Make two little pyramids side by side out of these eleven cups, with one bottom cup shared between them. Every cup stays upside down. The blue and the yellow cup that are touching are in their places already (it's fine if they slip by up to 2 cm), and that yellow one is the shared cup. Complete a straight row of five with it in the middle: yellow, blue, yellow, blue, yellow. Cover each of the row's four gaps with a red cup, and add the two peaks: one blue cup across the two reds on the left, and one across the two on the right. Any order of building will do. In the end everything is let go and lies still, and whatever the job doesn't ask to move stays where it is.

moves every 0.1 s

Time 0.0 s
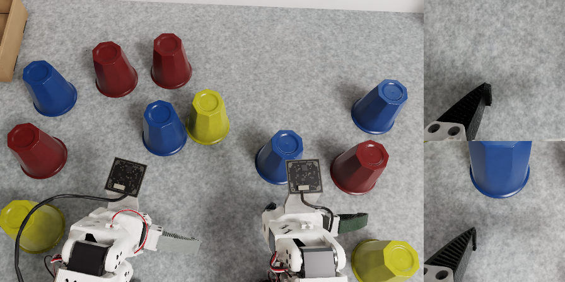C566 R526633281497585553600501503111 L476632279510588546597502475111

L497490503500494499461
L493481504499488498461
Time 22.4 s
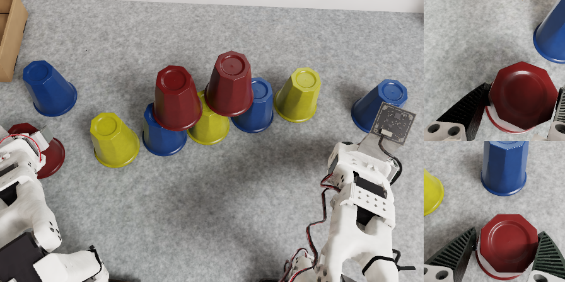C566 R553626300530574561590500456053 L430627303459574554580500560057

R487473508498493501460 L508472501499503499460
R477459519500487500490 L519456506500509500490
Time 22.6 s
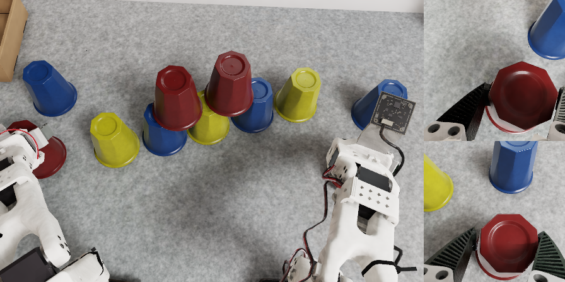C566 R550620301524576560593500462053 L433621302462576553582500557057

R469449529502482499490 L527446511502514501490
R462453534502480499490 L539451513502519501490
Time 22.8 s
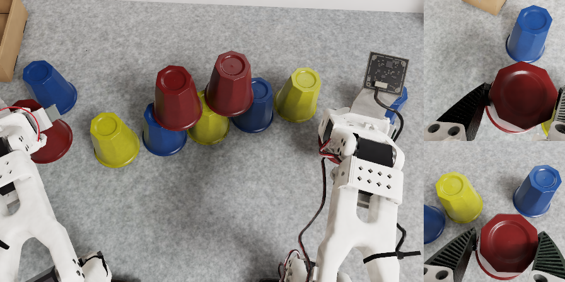C566 R543609308516574565597500476053 L440610305468575557588500548057

R460461536501480500490 L546459513502522501490
R457476537499481500490 L554477512501526500490
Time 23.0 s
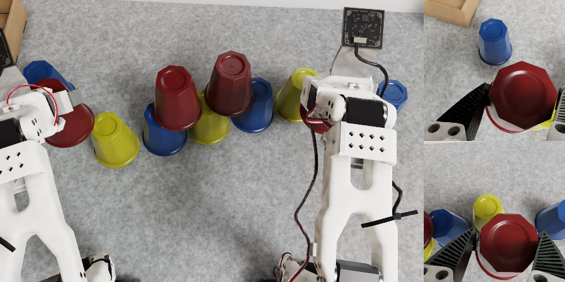C566 R534602316506574567600500491053 L450603308479575563595500532057

R454487538499481500490 L559491512501528500490
R467507527498488500490 L542507508500520500490
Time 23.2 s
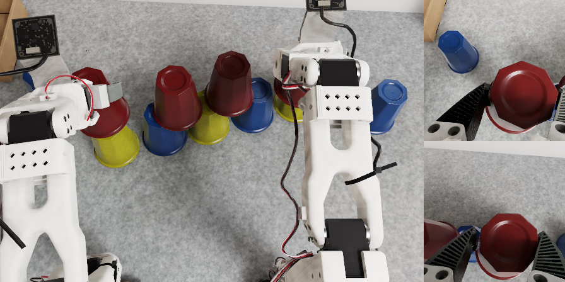C566 R526601323498575566600499503053 L462601311491574567599500513057

R481519517500494500490 L524517504501512500490
R493513508 L510515501499505500490
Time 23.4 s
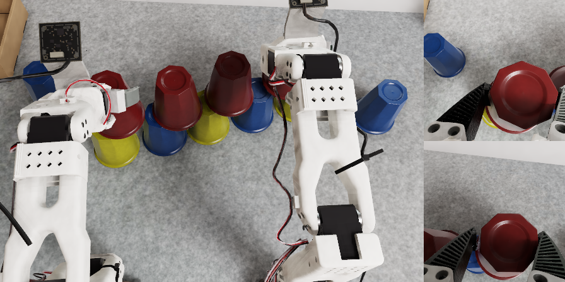C566 R523603326496574567600499507053 L465605311495574567600500507056

R499504500499500500490 L502506499
hold
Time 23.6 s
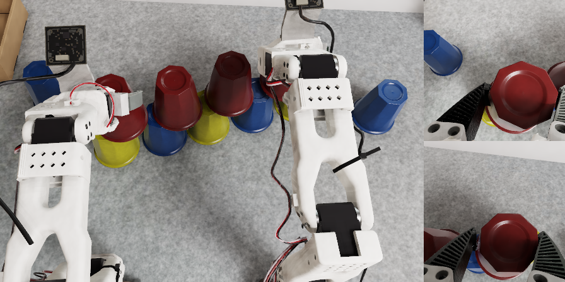C566 R523604326496574567600499507053 L466605311496575566600500507056

hold
hold
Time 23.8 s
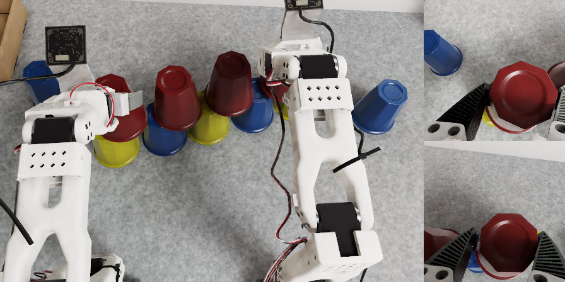C566 R523604326496574567600499507053 L466605311496575566600500507056

hold
R498504500 L501504500
R496506501500499500490 L501507500
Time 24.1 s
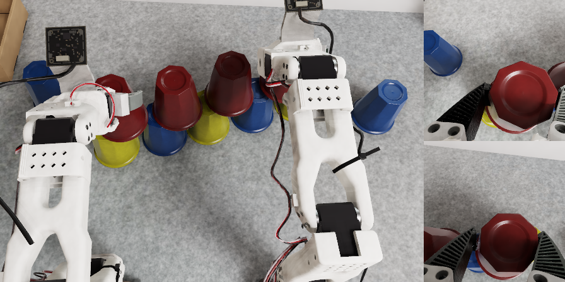C566 R523605326496575567600500507053 L466606311496574567600500507056

R497508500 L501509499
R498509500 L501509499
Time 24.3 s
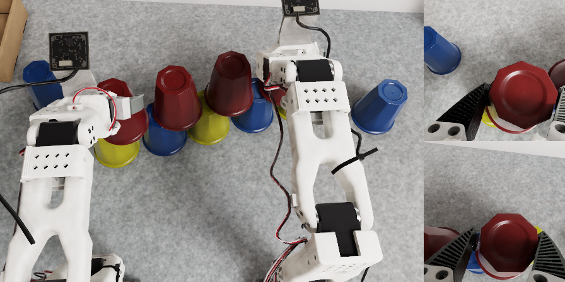C566 R523607327496574567600500507053 L466608311496574567600500507056

R498505500500500500514 L500505500500500500514
R498502499499500500507 L499503499499500500507
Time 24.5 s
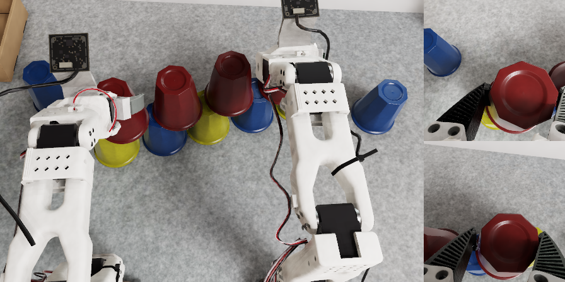C566 R523607327496574567600500507057 L466608311496574568600500507060

R498492494 L494493498498497500500
R498482489500499500500 L489482497499495500500
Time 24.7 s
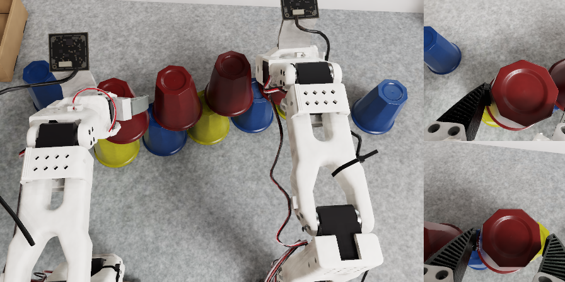C566 R522606325495576565600500507060 L465606311495575567600500507063

R507476480504502500513 L479478506501491500509
R516476473505505500514 L469478513501486500510
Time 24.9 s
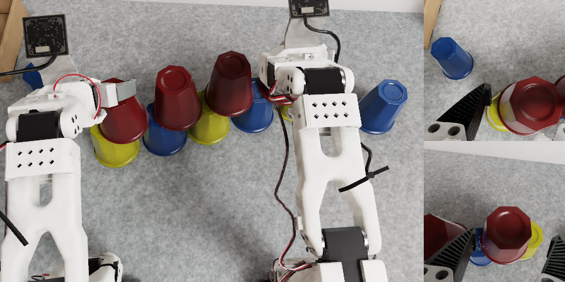C566 R523599321496571570600500506067 L460600313490572568599500515068

R528496475505511500509 L465493517500486500507
R538511481506516500500 L463505518502487500500
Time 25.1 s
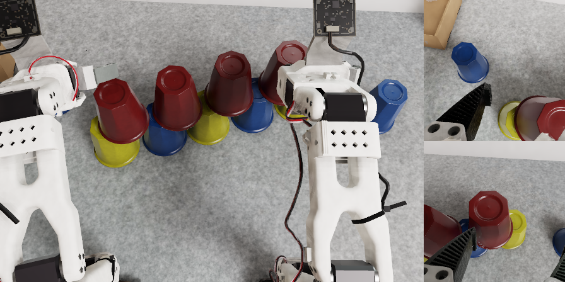C566 R530599316502569573600500497072 L453600316483573567597500525072

R545524494507518499500 L466519516501488500500
R550528506510520498500 L469526514502490500500
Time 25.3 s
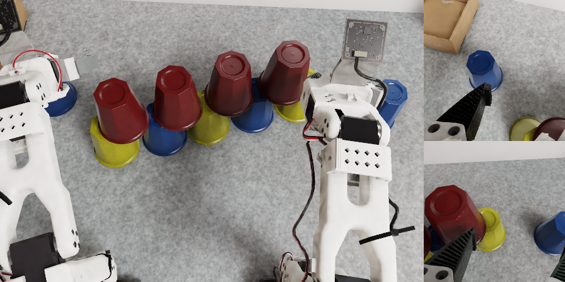C566 R540603316514561578598500482072 L446603320477570568595500532072

R552534507506519498500 L470534510500491500500
R550536507502518499500 L470540507498491500500
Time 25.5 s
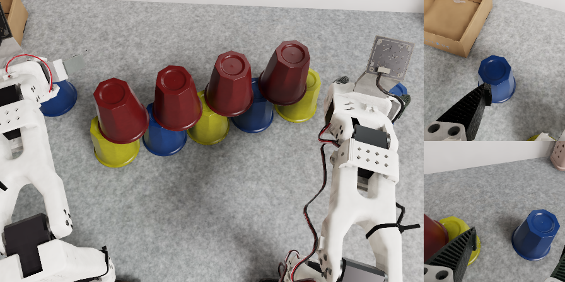C566 R551610318526557578595501468072 L439609323472568567592500538072

R540522505502514499500 L473529508500492500500
R532508502503510499500 L475516509501493500500
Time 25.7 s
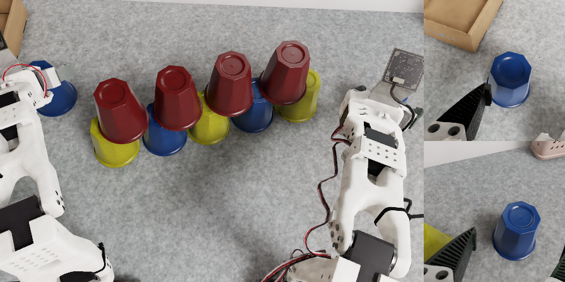C566 R559615318533557575591501460072 L434615324469569565590500543072

R515501502502504499500 L487506506500497500500
R501502500 L499503501
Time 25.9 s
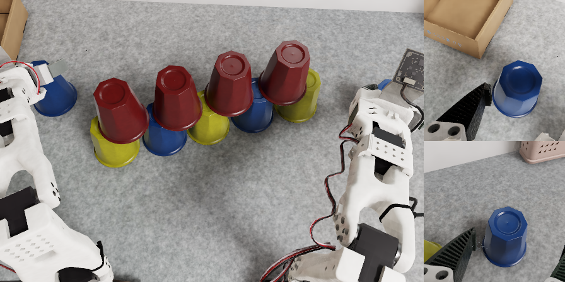C566 R561614318535556575590501457072 L432615325467568565589500545072

R498501501 L502503499
L501503499
L500502500
L500502500
hold
hold
L500502499
L500502499
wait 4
R507514510 L501515510499502500500
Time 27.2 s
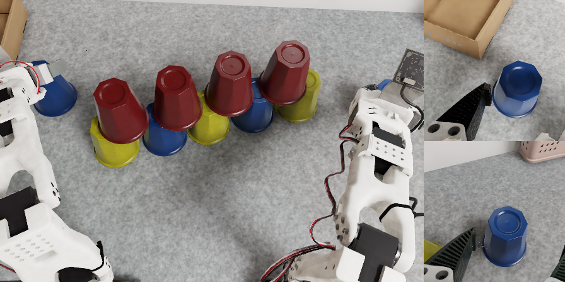C566 R562616319535556575590501457072 L432617326467569565589500545072

R514528521500501500500 L502529520500504500500
R511526518 L500529517
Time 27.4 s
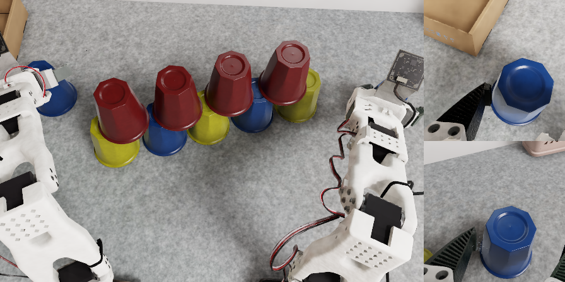C566 R564623323535557574590501457072 L431624328468570564590500544072

R509516514 L500519512
R505507508501500500460 L500508507501501500460
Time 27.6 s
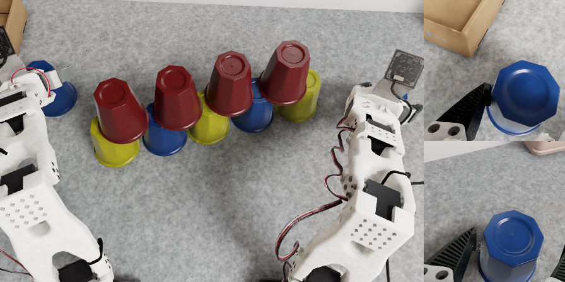C566 R565626326535557575590501457067 L431627330469570564590500544066

R502501502500500500460 L501503503500501500460
R502498500501500499460 L501499502501500500460
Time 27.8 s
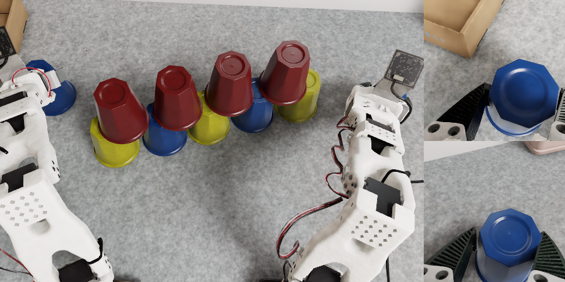C566 R565626326535557575590501457053 L431627331469570565590500544057

R502499500500500500460 L501501501500500500460
R495483500500498500460 L505484499500502500460
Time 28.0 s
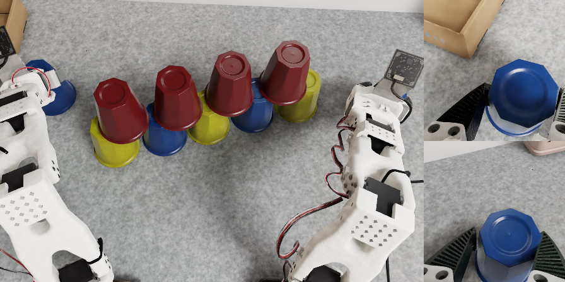C566 R565625326535557574590501457053 L431627331469570564590500543057

R488466500501496499460 L509468498500503500460
R478448500502493499490 L519448496502505501490
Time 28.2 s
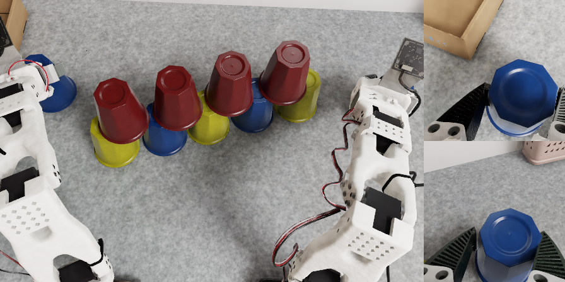C566 R563618325533557575591501459053 L433620329471571564591500542056

R470441498501491500490 L526439493502507500490
R465439498502489499490 L531438491502509501490
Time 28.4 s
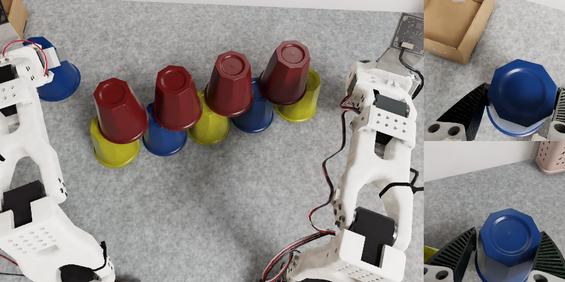C566 R556606325528559576594501466053 L439608328474571565593500537055

R462440498502487499490 L533441490502510501490
R456445498502485499490 L539445487503512501490
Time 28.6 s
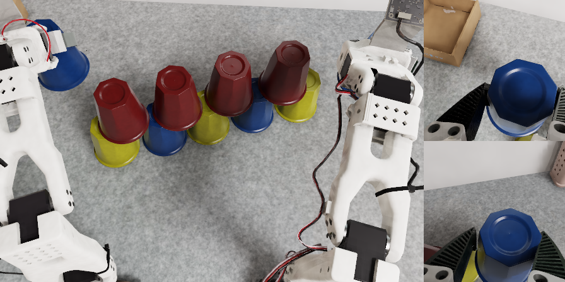C566 R548595325520559578597500475053 L446597325479572567596500529055

R453447497504484499490 L544448485504514500490
R445458496503480500490 L551460481503518500490
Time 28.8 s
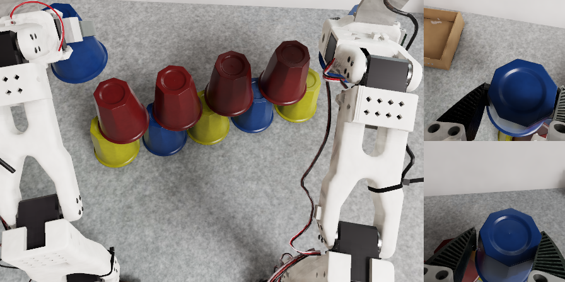C566 R537584324509557582599500488053 L456587322487571569598500518055

R439469496502478500490 L556471479503522500490
R441490497501478500490 L547489481502519500490
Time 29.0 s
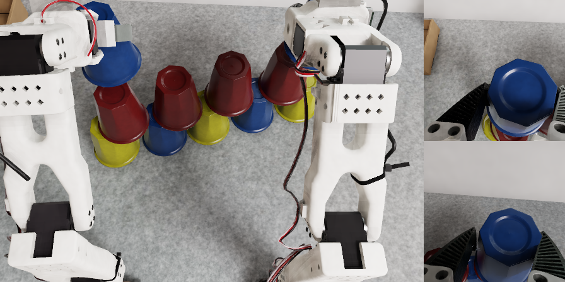C566 R524580324496557582600500505053 L468583318498570571600500503055

R446502497503480500490 L535500486503515500490
R467512497500488500490 L520510491500509500490
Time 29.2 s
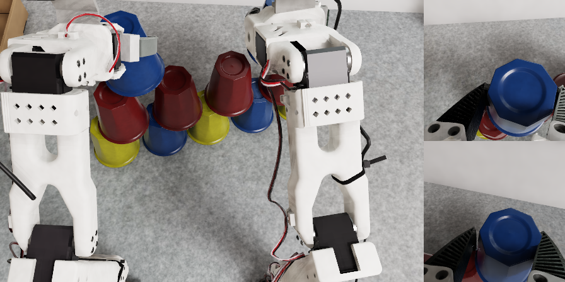C566 R514582324485557581598499519053 L474584315505570571600500494055

R487512497501495501490 L509512496501504500490
R498508499501499500490 L501506498
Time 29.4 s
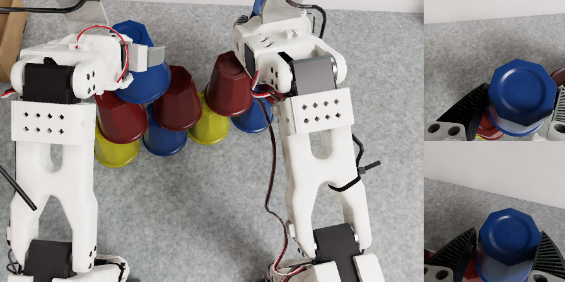C566 R512585324483556581598499521053 L475586315506570571600500492055

R502503499499501500490 L499502499500500500490
R501498499 L499498500
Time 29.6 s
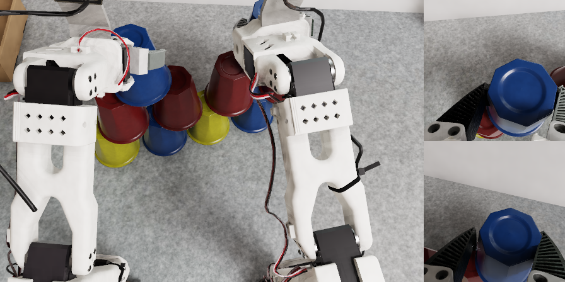C566 R512585324483557581598499521053 L475587315506571571600500492055

R500498499 L500497500
R500498499 L500498499
R500498498
R500498499
R500498499
R500499499
R500498499
R500498499
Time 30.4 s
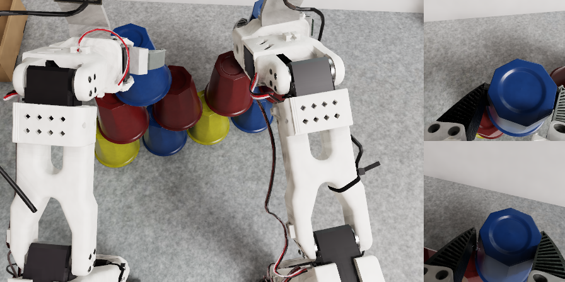C566 R512585324483557581598499521053 L475587315506570571600500492055

hold
R500498499
R500498499
R500498498
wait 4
R501503499 L499505499500499500490
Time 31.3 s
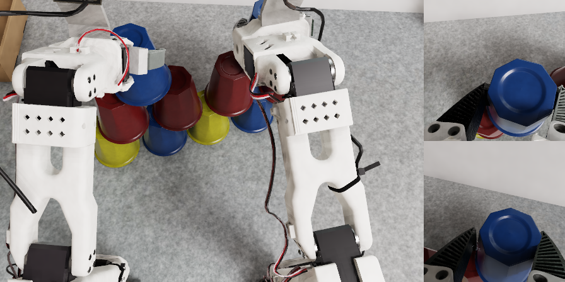C566 R512585323483557581598499520053 L475587314506570571600500492055

R501507499 L497510498
R500511499 L498512499
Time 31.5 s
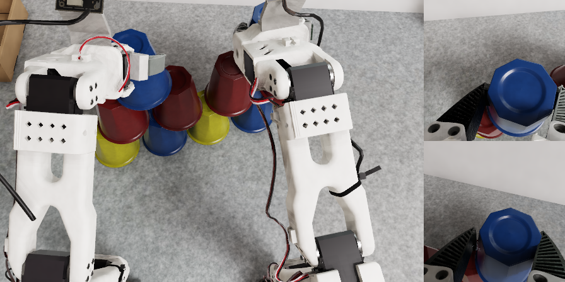C566 R512587323483557581598500520053 L475588314506569572600500492055

R500510500 L500511500
R499506500500500500514 L500507501499500500514
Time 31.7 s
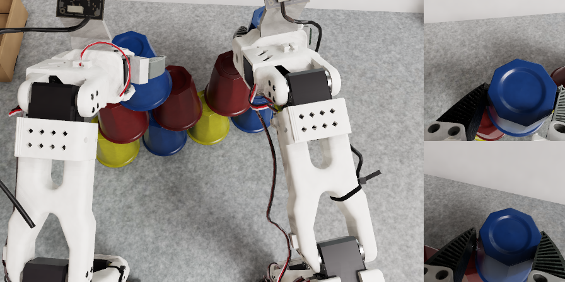C566 R512588323483556581598500520053 L475589314506568573600500492055

R498503499500499500507 L499506501497499500507
R500496491 L498497493
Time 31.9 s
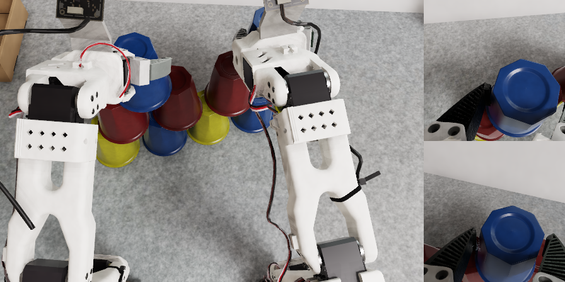C566 R512588323483556581598500520060 L475589313506568573600500492062

R500487482500498500500 L496489486499499500500
R502489465499498500514 L494490468499498500511
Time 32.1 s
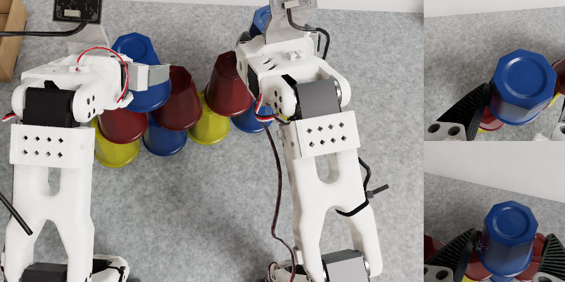C566 R513585317483555581598500521061 L474587309506569572600500492063

R505494452499497500514 L492493453499497500511
R505498458498498499509 L492497460498497500507
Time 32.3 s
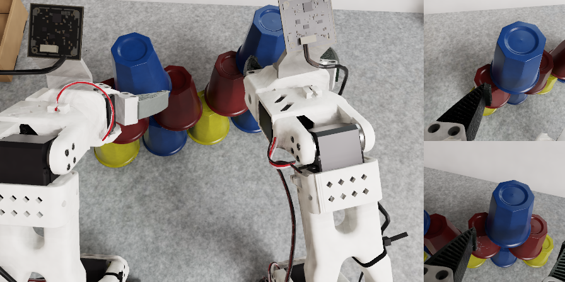C566 R514583307481555581597500522071 L473585299505568573600500494071

R504499470 L494497471
R502499486499499500500 L497498486
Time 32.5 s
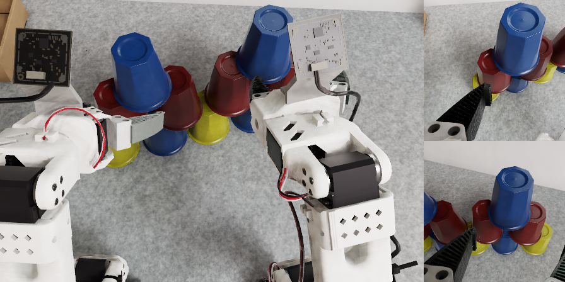C566 R515582302481556581597500523072 L472584294504569572600500495072

R501499499501500500500 L500499499501500500500
R500502501 L501501502
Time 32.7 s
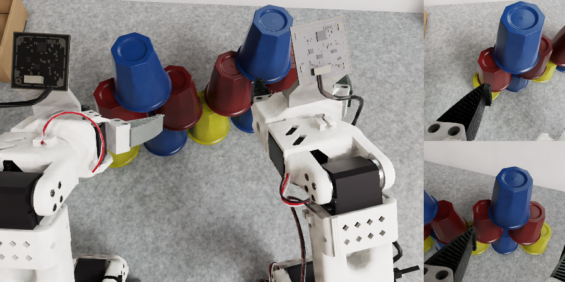C566 R515582302481555581597500523072 L472584294504569572600500495072

R500502501
hold
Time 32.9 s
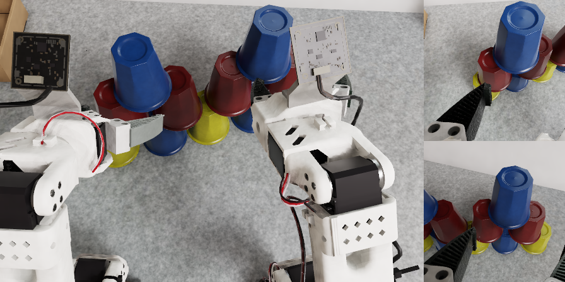C566 R515582302481556581597500523072 L472584294504569572600500495072

hold
hold
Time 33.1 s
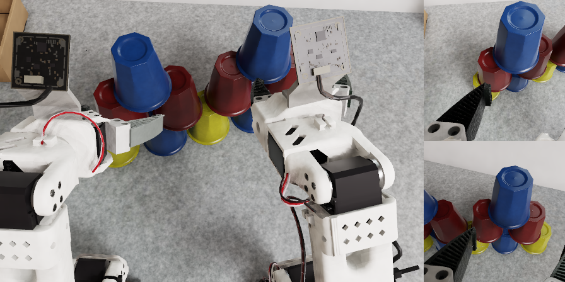C566 R515582302481556581597500523072 L472584294504569572600500495072

hold
hold
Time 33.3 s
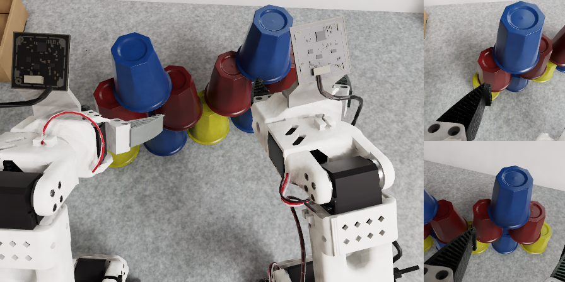C566 R515582302481556581597500523072 L472584294504569572600500495072

hold
hold
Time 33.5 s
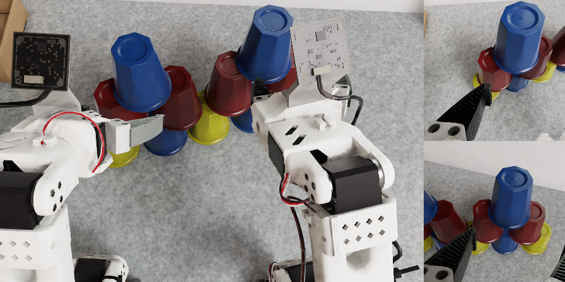C566 R515582302481556581597500523072 L472584294504569572600500495072

hold
hold
